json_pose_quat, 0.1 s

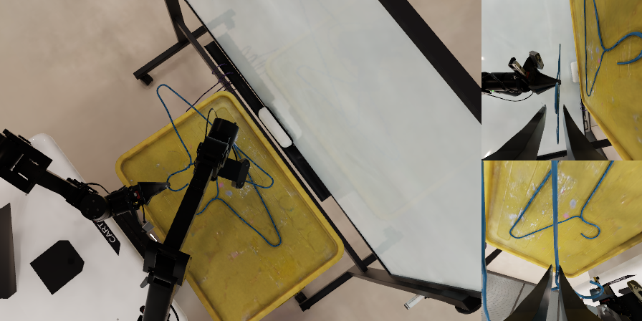R 367 -60 83, -6 18 -98, -84 -54 -5, 10. L 252 -33 86, 95 -32 -8, -3 16 -99, 25. Camera 279 -311 1304, 13 16 -98, 77 -64 0
{"right": {"position": [0.367, -0.060, 0.083], "rotation": [0.064, -0.874, 0.476, 0.070], "gripper": 0.010}, "left": {"position": [0.252, -0.033, 0.086], "rotation": [0.436, -0.384, 0.626, -0.520], "gripper": 0.025}}

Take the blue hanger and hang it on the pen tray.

{"right": {"gripper": 0.000}, "left": {"position": [0.258, -0.037, 0.083], "rotation": [0.437, -0.374, 0.634, -0.517], "gripper": 0.022}}
